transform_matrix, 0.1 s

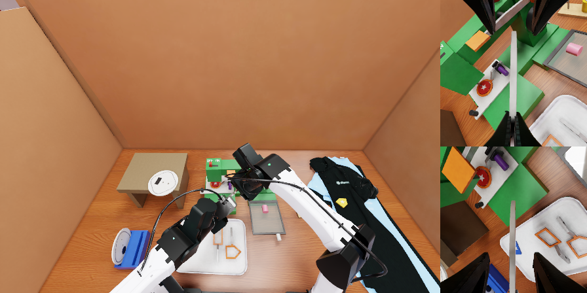R 318 13 263, 26 30 -92, -63 -66 -40, 39. L 262 81 238, 74 -37 -56, -63 -66 -40, 5. Camera -41 52 863, 70 5 -71, 3 -100 -3
right matrix: 0.728 -0.633 0.264 0.318 -0.685 -0.662 0.304 0.013 -0.017 -0.402 -0.915 0.263; gripper: 0.039
left matrix: 0.224 -0.633 0.741 0.262 -0.648 -0.665 -0.372 0.081 0.728 -0.397 -0.559 0.238; gripper: 0.005

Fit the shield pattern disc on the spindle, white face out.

right matrix: 0.727 -0.636 0.260 0.321 -0.687 -0.664 0.296 0.015 -0.015 -0.394 -0.919 0.253; gripper: 0.038
left matrix: 0.223 -0.632 0.742 0.262 -0.647 -0.665 -0.372 0.081 0.729 -0.397 -0.558 0.238; gripper: 0.000
